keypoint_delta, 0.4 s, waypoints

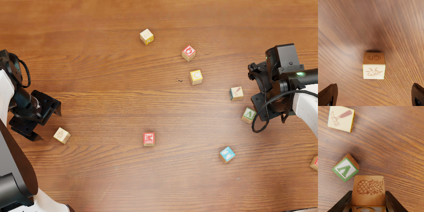R 260 814 300, 5 98 21, 92 -13 38, 29. L -302 828 255, 16 98 -10, 49 1 87, 71. Camera 907, -2 94 35, 100 2 0

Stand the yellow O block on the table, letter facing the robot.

R418523451487447615468452591 L500500500503500504498500496
